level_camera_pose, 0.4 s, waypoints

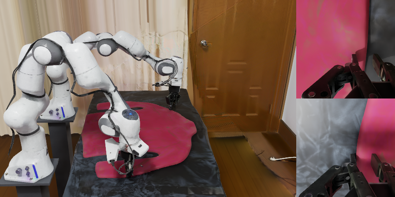R -95 932 1220, -6 99 14, -18 -15 97, 31. L 160 926 1915, -9 99 -15, 68 17 71, 31. Camera 952, 0 41 91, 100 0 0
R476733555494599514482485597031 L540731729491599485568517571031

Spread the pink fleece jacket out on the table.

R476732556496599514482485597030 L540731728490598485568517571030
